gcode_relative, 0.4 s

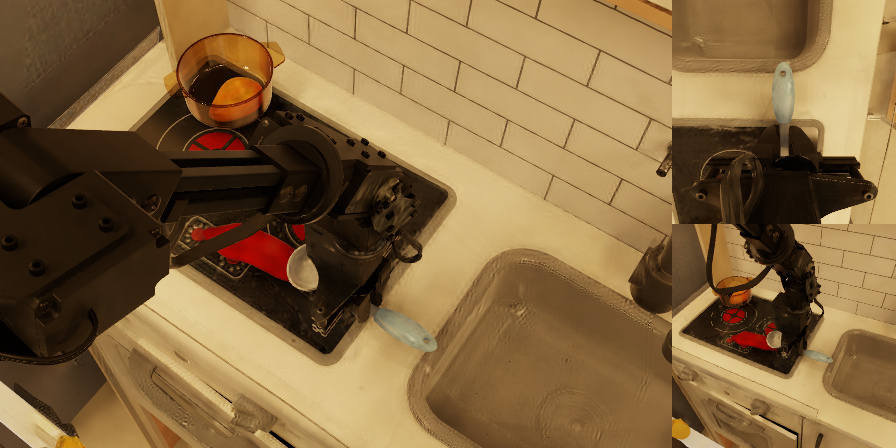R 281 -22 115, 2 0 -100, -100 -4 -1, 8. Camera 44 -179 689, 41 31 -86, 60 -80 0

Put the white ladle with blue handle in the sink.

G91 G1 X22.2 Y-93.7 Z-7.9 A-0.2 B-0.5 C4.1 S0.0
